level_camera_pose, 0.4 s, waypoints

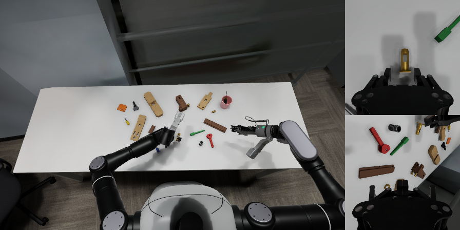R 299 954 363, -64 70 31, -70 -70 14, 0. L -6 1100 377, 16 93 32, 91 -1 -42, 37. Camera 1159, -2 90 43, 100 2 0
R575738341436570531430430514000 L498775344516593532591499458037

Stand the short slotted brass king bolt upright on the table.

L500777345516594530590499457037
